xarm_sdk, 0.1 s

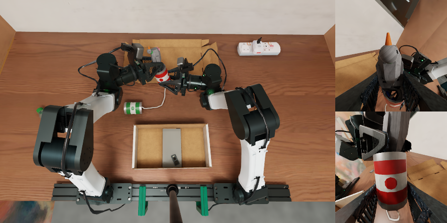R 422 38 142, 10 99 1, 95 -10 -28, 52. L 454 59 206, 48 -87 -9, -77 -47 42, 42. Camera 65 30 790, 32 -1 -95, 0 -100 1
right.set_servo_cartesian([421.5, 37.6, 142.3, -89.0, -73.6, -6.8])
right.set_gripper_position(468)
left.set_servo_cartesian([453.7, 58.6, 205.8, 101.9, -64.4, 18.0])
left.set_gripper_position(377)

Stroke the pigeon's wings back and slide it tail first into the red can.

right.set_servo_cartesian([421.6, 39.6, 143.2, -88.3, -73.8, -7.6])
right.set_gripper_position(359)
left.set_servo_cartesian([451.0, 59.7, 204.9, 102.6, -65.1, 16.5])
left.set_gripper_position(519)
